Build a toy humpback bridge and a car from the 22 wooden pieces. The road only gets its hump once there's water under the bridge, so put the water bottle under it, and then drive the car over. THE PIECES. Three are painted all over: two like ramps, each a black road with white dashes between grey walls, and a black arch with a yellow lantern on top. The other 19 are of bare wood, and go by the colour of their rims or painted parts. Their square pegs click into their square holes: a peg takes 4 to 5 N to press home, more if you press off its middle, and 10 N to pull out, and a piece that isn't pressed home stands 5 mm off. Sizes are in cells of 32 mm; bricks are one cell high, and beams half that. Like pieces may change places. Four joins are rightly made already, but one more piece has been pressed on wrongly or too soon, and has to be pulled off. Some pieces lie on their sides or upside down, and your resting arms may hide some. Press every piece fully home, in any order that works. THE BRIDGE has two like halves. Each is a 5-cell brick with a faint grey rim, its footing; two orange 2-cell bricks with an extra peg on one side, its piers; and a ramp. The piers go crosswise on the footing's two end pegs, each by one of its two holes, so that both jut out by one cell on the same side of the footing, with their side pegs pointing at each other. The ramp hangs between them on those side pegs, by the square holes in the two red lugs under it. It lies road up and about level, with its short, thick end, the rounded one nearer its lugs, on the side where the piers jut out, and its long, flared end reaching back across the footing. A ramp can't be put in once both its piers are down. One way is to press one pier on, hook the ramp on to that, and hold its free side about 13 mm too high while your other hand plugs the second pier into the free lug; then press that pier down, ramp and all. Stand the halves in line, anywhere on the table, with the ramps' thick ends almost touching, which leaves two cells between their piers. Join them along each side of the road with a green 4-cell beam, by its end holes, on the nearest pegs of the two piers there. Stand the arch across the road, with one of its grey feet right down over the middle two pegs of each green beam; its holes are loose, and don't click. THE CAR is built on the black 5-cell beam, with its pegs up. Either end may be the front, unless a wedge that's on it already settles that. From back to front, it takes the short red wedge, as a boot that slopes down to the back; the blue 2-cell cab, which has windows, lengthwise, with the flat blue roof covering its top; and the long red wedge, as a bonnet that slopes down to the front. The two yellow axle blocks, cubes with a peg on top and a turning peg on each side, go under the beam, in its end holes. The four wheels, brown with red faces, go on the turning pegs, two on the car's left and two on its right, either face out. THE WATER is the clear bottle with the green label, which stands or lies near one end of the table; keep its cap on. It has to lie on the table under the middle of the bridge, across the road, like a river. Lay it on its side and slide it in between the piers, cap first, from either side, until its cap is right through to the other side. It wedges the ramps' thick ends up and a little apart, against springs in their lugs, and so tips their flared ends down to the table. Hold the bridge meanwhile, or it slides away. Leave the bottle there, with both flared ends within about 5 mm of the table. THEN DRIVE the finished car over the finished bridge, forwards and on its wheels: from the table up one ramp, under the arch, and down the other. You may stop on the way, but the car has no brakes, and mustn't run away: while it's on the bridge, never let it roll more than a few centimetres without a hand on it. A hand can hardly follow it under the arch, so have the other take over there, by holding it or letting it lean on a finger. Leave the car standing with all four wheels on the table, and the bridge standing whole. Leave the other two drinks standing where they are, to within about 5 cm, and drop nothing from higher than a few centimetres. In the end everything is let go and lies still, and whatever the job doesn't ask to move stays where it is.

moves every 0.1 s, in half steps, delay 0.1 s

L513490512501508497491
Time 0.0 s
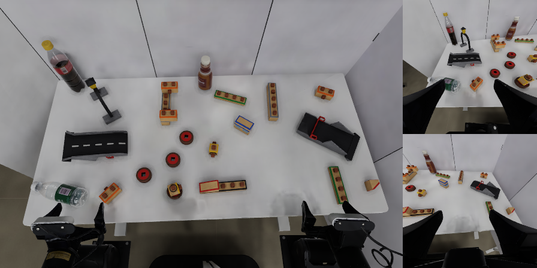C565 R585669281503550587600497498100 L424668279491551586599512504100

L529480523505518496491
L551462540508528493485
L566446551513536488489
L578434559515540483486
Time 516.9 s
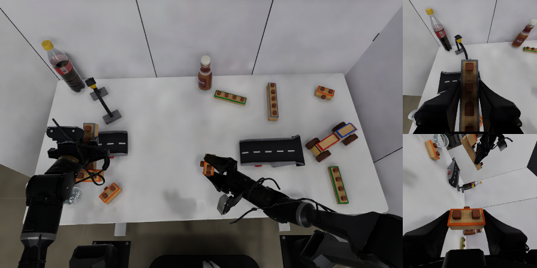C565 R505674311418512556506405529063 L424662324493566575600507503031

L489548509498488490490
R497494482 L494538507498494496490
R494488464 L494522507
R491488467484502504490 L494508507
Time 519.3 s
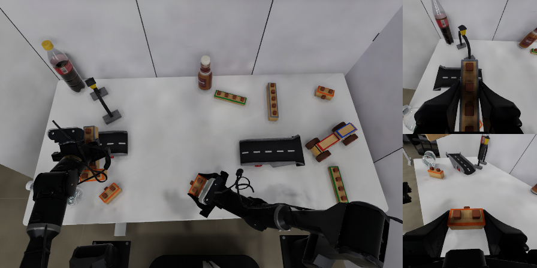C565 R497698301426548547549491587063 L422668325491568573599502510031

R494532485484504504490
R495520487490500502490
R495516489
R496516491
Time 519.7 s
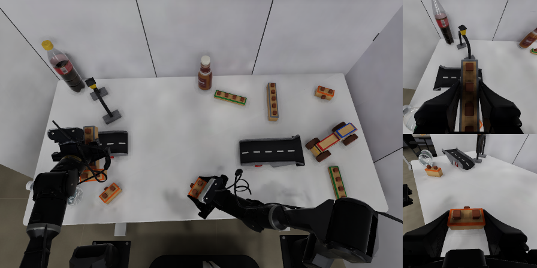C565 R497703300427550546553500585063 L422668325491568573599503510031

R496518491
R497518493
R497516493
R495516493
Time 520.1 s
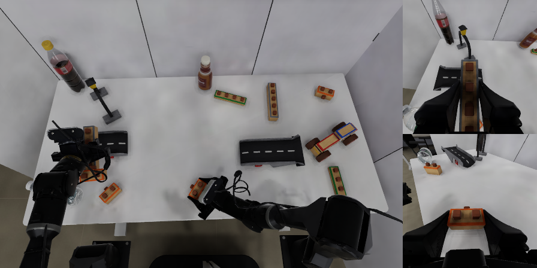C565 R497706300426550545553501585063 L421668325491568573599503510031

R495510493
R498504494
R498500494
R497500493
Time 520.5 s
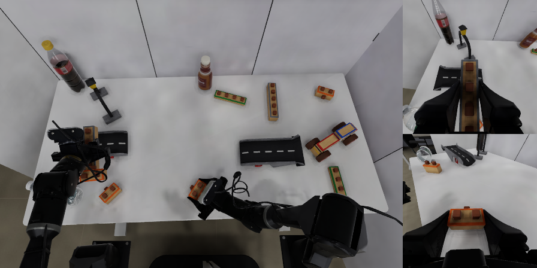C565 R497707300426550545553501585063 L421668325491568573599503510031

R497500493
R497500493
R498500494
R498500494
R498500494
R497500493
R497500493
R498500494
R498500494
R498500496
R498500496
R498500496
hold
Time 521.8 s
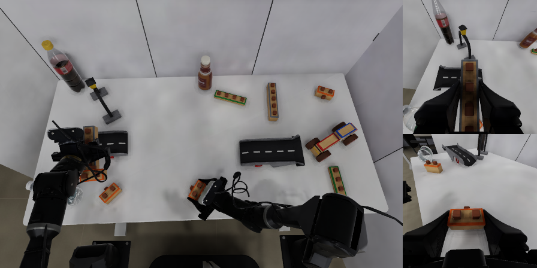C565 R497708299426550545552500586063 L421668325491568573599502510031

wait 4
R498506496
R498510496503500501490
R498514496
R499514498505502502490
R501508502
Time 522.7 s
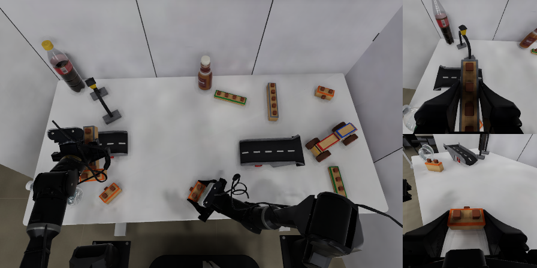C565 R496709298425549544551500586063 L421668325491568573599502510031

R501504502
R503504503499502498517
R503504503499502498517
R505506502499502498511
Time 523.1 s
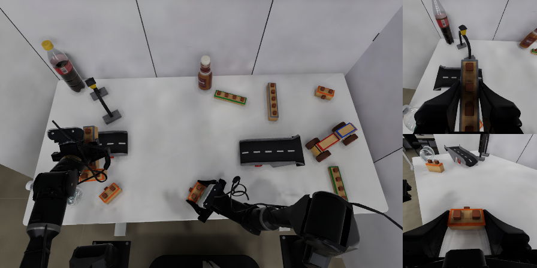C565 R496709298425548545551499586073 L421668325491568573599502510031

R505506502
R505504502
R503504503
R503504503
R503504503
R503504503
R503504503
R503504503
R503504503
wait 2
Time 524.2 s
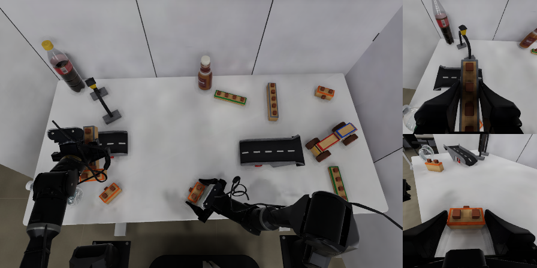C565 R496710298425548545551499586079 L421668325491568573599502510031

hold
R517482493 L512490508497510503490
R532462483 L523478514494518507490
R538438487499502498500 L534466521493528509490
R535424495497504499500 L543460521493532509490
R530428501497506497500 L544464519493530509490
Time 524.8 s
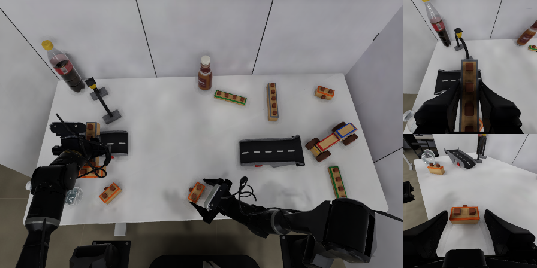C565 R501703297425548546552498585079 L424666328494569572600507502031

R534444525493512499500 L547466515493530509490
R536452550491518499500 L547466513493532509490
R537452565492520501500 L548466513493534509490
R542456567492522501500 L550466512495534509490
